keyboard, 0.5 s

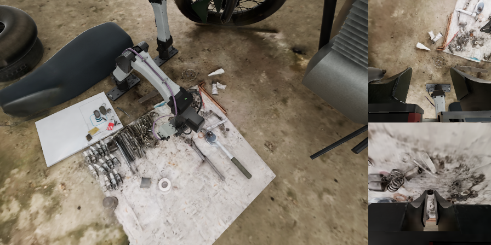R 8 756 358, -5 100 -2, -64 -1 77, 15. L 114 410 704, 48 79 -38, -67 5 -74, 87. Camera 772, 0 89 45, 100 0 0

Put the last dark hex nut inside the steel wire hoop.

R> d9 r50 s1 k5 q1 l6 x15
